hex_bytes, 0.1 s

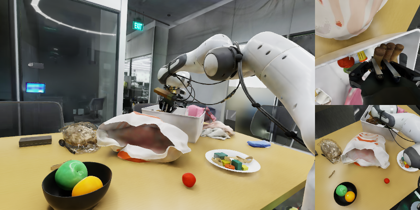R 60 211 1076, -18 96 20, -74 -26 62, 23. Camera 338, 1 13 99, 100 -7 0

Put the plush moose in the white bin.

8027ED860800800800FF5
